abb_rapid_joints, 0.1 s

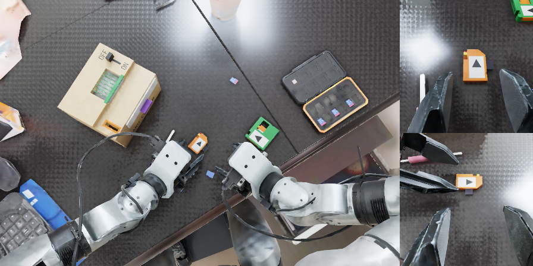R joints -24 -78 81 -35 56 -11 -32, 209 -121 53, 69 40 -60, 50 -87 0, 49. L joints -52 42 -85 -10 -58 11 15, 252 -59 23, 41 -74 -54, -87 -48 0, 41. Camera 142 -47 720, 19 -6 -98, -35 -94 -1
T_ROB_R: MoveAbsJ [-23.6,-78.1,80.6,-35.1,55.8,-11.1,-32.0], vmax, fine, tool0;
T_ROB_R: g_MoveTo 48.8;
T_ROB_L: MoveAbsJ [-51.9,41.6,-84.8,-9.9,-57.5,11.1,15.1], vmax, fine, tool0;
T_ROB_L: g_MoveTo 41.3;

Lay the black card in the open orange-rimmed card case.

T_ROB_R: MoveAbsJ [-23.5,-78.5,80.7,-34.9,55.7,-11.4,-31.4], vmax, fine, tool0;
T_ROB_R: g_MoveTo 49.1;
T_ROB_L: MoveAbsJ [-50.9,39.8,-85.0,-7.0,-56.4,9.9,14.7], vmax, fine, tool0;
T_ROB_L: g_MoveTo 42.3;
